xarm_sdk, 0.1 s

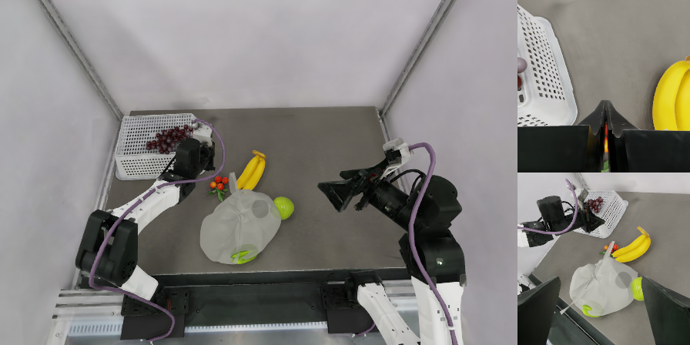R 204 -187 409, 77 63 -14, 52 -74 -43, 87. L 450 138 154, 86 -28 -44, -29 -96 3, 0. Camera -90 -1 969, 49 -2 -87, -3 -100 1
right.set_servo_cartesian([204.2, -187.3, 409.4, -108.1, -63.2, -34.4])
right.set_gripper_position(850)
left.set_servo_cartesian([450.0, 137.8, 153.8, 176.0, -64.1, -13.4])
left.set_gripper_position(0)

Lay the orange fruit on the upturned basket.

right.set_servo_cartesian([204.2, -187.3, 409.6, -108.1, -63.3, -34.4])
left.set_servo_cartesian([435.3, 134.6, 132.0, 177.1, -61.4, -15.5])
